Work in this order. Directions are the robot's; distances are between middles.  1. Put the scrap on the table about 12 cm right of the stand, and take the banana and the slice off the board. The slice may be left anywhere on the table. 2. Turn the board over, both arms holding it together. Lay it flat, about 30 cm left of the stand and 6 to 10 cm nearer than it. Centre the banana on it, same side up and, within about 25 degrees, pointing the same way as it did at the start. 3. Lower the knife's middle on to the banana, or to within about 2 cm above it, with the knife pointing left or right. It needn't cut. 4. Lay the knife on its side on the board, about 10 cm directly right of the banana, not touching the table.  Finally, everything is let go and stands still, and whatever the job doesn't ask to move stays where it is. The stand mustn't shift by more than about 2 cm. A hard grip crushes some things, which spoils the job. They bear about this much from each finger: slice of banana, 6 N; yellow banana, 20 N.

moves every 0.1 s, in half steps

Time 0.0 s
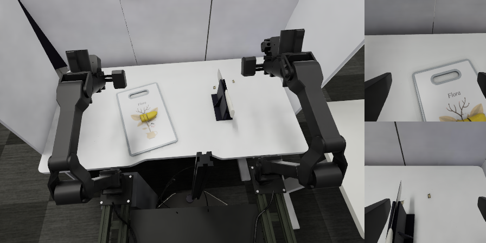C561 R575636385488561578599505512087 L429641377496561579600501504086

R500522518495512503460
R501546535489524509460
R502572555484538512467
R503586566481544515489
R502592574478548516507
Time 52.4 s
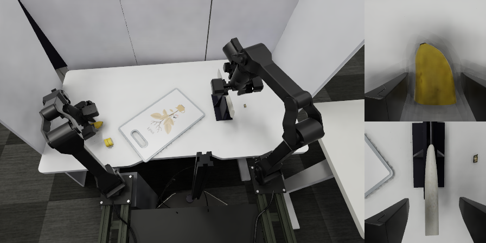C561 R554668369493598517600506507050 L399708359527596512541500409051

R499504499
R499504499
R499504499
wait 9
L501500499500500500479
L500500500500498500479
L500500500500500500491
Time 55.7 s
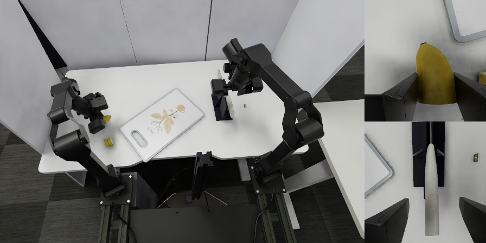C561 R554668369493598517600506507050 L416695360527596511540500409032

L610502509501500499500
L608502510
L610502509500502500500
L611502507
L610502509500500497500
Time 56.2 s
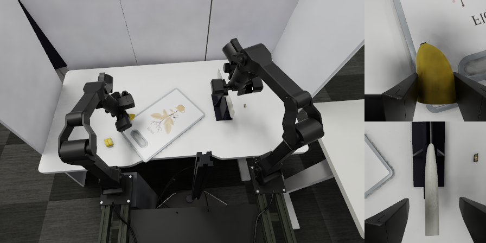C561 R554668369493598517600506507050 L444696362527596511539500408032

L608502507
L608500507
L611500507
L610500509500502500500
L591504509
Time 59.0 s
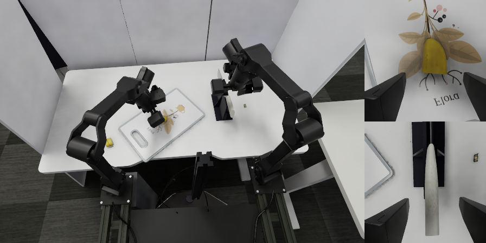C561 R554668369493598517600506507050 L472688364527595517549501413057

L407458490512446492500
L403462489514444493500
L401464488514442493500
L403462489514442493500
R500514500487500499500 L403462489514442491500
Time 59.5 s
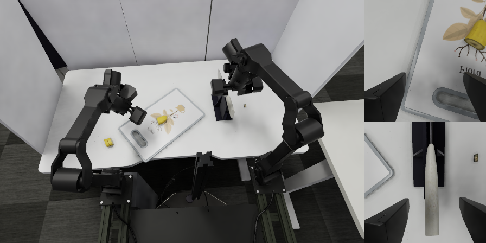C561 R553668369493599516600506507050 L447678362518590540585506448057

R500526500477500499500 L401462488514442491500
R499534499476498497500 L401462488515442492500
R499534499479498497500 L401462488515444492500
R497532500487498499500 L404464487514444493500
R500530500 L404462487512444492500
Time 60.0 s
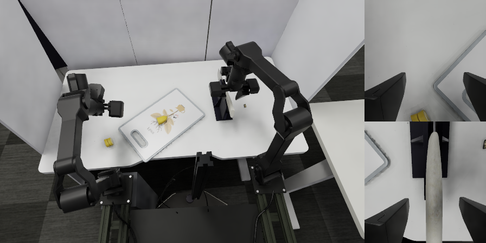C561 R553676368494600499600506506050 L422668359499583555600504496057

R500530500 L423466491512454492500
R500528500 L434474493511462494500
R500514500 L467488498505480497500
R500506500 L489496498501494499500
hold
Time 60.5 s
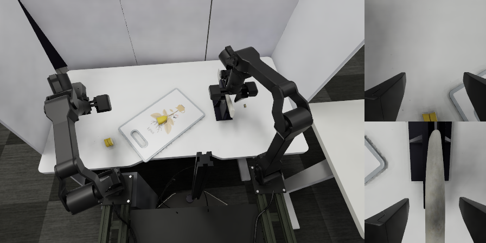C561 R553681368494600500600506506050 L410663358489580559598500518057

hold
hold
hold
R499498499500500500460
R500500500499500499460
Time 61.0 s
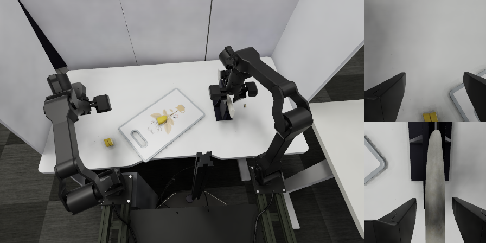C561 R553681368494600499600506507026 L410663358489580559598500518057

R500498500500500500465
R500500500500500500485
R500500500500500500486
R501500499500500500486
R501500499500500500486
R501480499
R500460500
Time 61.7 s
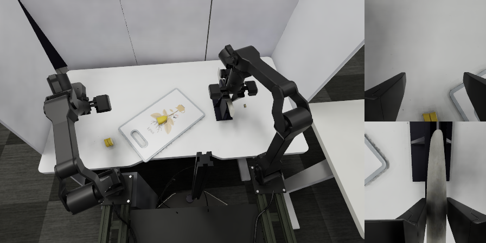C561 R553680369494600500600506507016 L410663358489580559598500518057

R501442501510502501490
R500436500518500500490
R499432501527500503490
R501434501529500504490
R503460500517500502490
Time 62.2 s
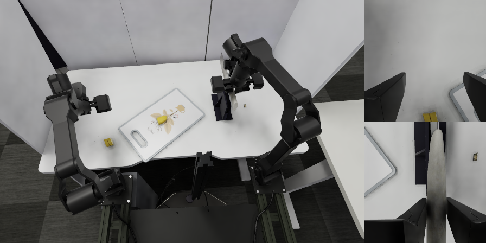C561 R553664369492598516599506508016 L410663358489580559598500518057

R501486501
hold
hold
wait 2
R480500498500486500490
R463500497500470500490
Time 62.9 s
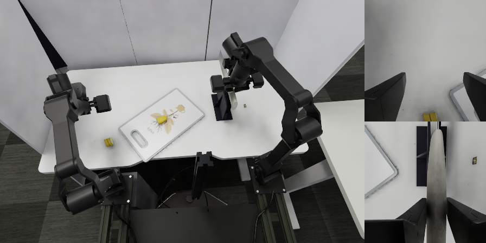C561 R552663369492598517599506510016 L410663358489580559598500518057

R443502495500454500490
R432504496500444500490
R425504495501438499490
R423506496501438499490
R422516495500438500490
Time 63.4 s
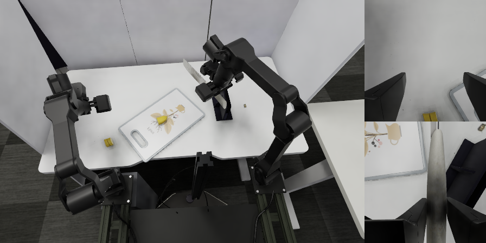C561 R534664368485598511580506559016 L410663358489580559598500518057

R419524495500438500490
R417534494501438499490
R417538494501438499490
R416540495500438500490
R419538495500436500490
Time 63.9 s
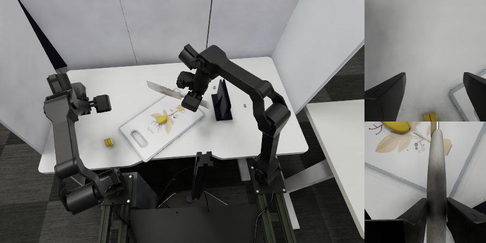C561 R515672366482598502543506590016 L410663358489580559598500518057

R419538495500438500490
R419538495501438499490
R439546497501454499490
R460552497500472500490
R484558500500488500490
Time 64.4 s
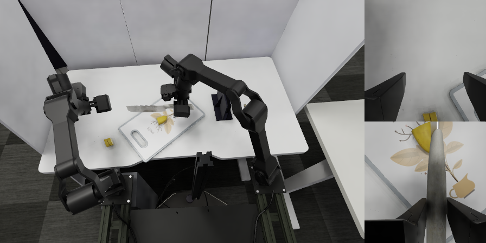C561 R498685365483598494500506600016 L410663358489580559598500518057

R494560500
R497548500
R499534501
R500526500
R500528500
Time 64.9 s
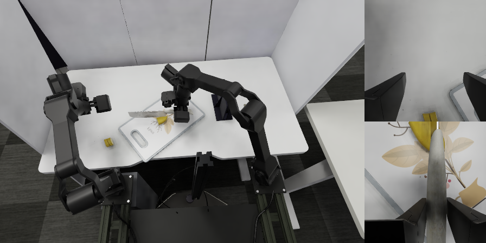C561 R497695365482598494498506600016 L410663358489580559598500518057

R500516500
R501506501
hold
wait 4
R501474499
R501448499
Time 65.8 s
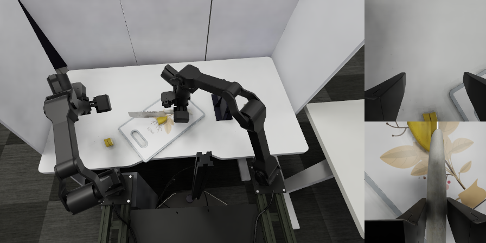C561 R497693365482598494498506600016 L410663358489580559598500518057

R502446489500518500490
R505460483499538501490
R507482474499558501490
R508496467499568501490
R509502463499574501490
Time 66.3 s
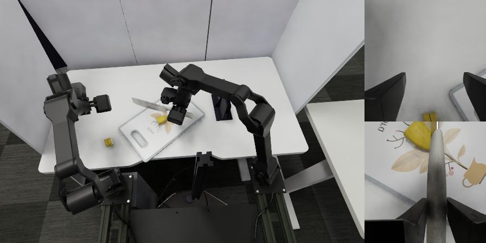C561 R499686359482598501539506592016 L410663358489580559598500518057

R511502464497574500490
R511502464497574500490
R509500465499574501490
R508502467499572504490
R507504468499572507490
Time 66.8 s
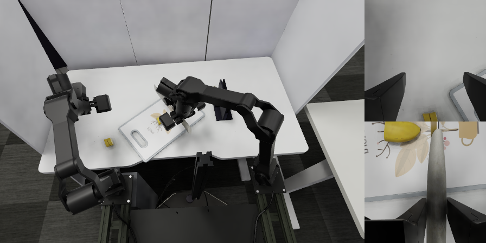C561 R501686350485598512586507551015 L410663358489580559598500518057

R499508480500568518490
R492512491502564528490
R484516500502560537490
R480518504504558541490
R479520506506558545490
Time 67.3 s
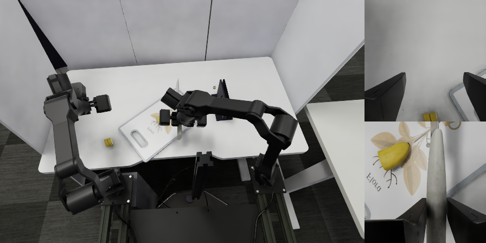C561 R498690349472593524596528504015 L410663358489580559598500518057

R481520507506560545490
R482520505506560545490
R482518505506558545490
R482518505505556542490
R483516507505552539490
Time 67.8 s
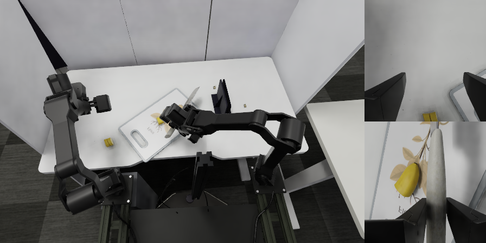C561 R493694351458577549570561464015 L410663358489580559598500518057

R488520505503536527490
R495528503501522514490
R499530501500510506490
R500530500
R500528503
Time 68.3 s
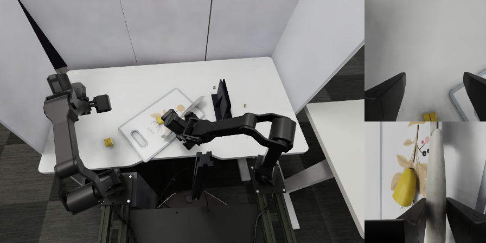C561 R491701351459570558553570453015 L410663358489580559598500518057

R501530501
R500520500
R500508500
hold
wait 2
R501500501500500500524
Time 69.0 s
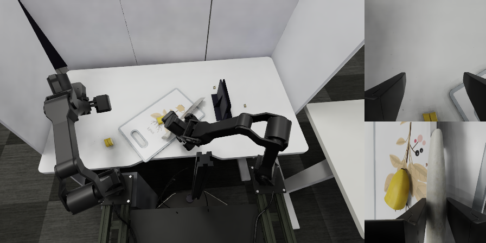C561 R491704351459570558553570453016 L410663358489580559598500518057

R500500500500500500524
R500500500500500500521
hold
hold
hold
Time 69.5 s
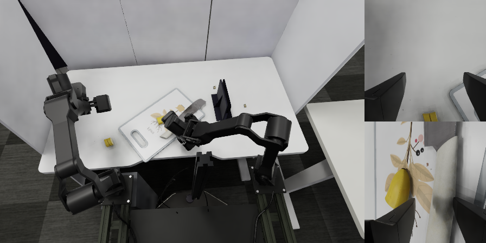C561 R491704352458570558553571453037 L410663358489580559598500518057

hold
hold
R511486488
R520470475
R525462472501498499500
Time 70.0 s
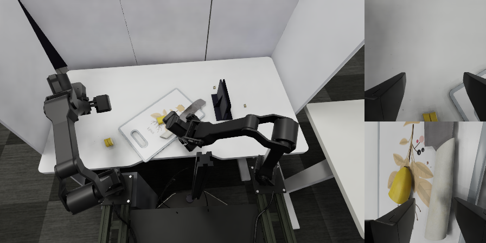C561 R493700349458570558553571454037 L410663358489580559598500518057

R527460473501496499500
R542454486504484490500
R554446497505472483500
R568440507508460475500
R574432510510452471500
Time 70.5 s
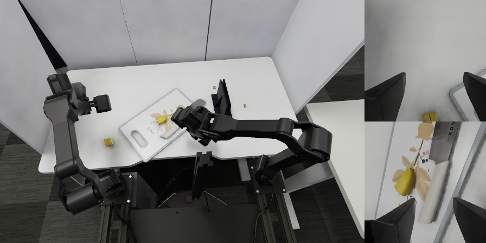C561 R505687347455573551570565470037 L410663358489580559598500518057

R579430511511450470500
R576428511510450471500
R576430511510452471500
R574432510508452470500
R561442509507460477500
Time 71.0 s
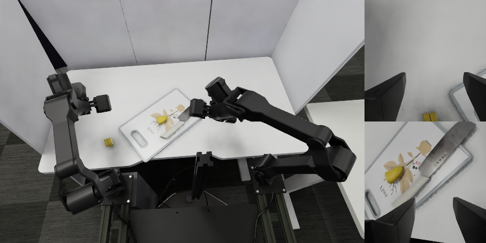C561 R524669349455581537589545508037 L410663358489580559598500518057

R550454507506466481500
R526476504504482490500
R510490501500494497500
hold
hold
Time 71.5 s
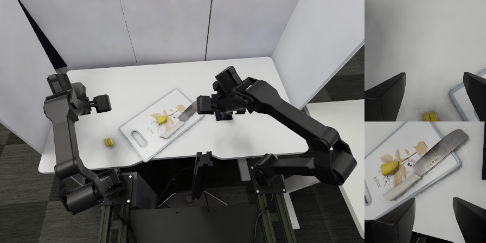C561 R529665350456583533590540518037 L410663358489580559598500518057

hold
hold
hold
hold
hold
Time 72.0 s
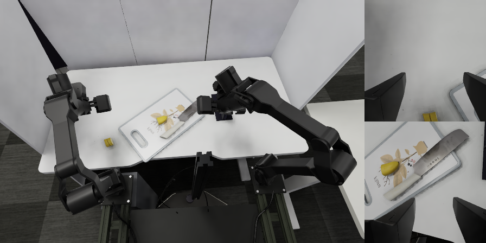C561 R529665350456583533590540518037 L410663358489580559598500518057

hold
hold
hold
hold
hold
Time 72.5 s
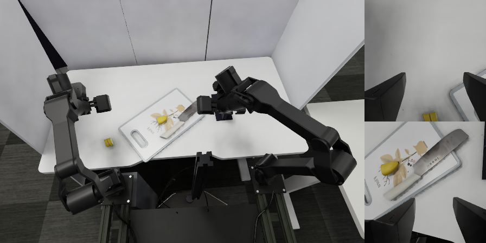C561 R529665350456583533590540518037 L410663358489580559598500518057

hold
hold
hold
hold
hold
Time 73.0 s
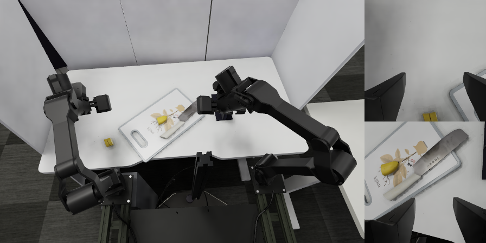C561 R529665350456583533590540518037 L410663358489580559598500518057

done
